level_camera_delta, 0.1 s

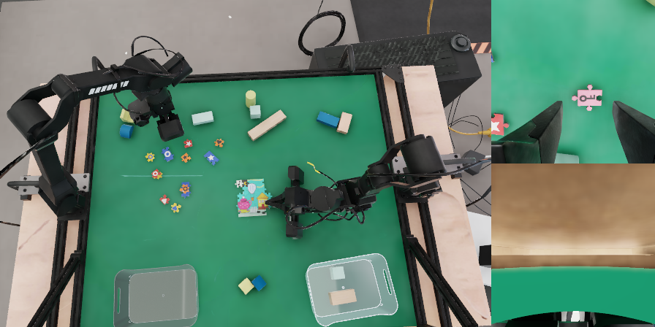R 53 961 182, -90 43 6, -7 0 -100, 0. L -232 941 427, -1 100 0, -35 0 94, 36. Camera 971, -1 96 29, 100 1 0

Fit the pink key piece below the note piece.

R504506500501500497500 L500505500500500500501
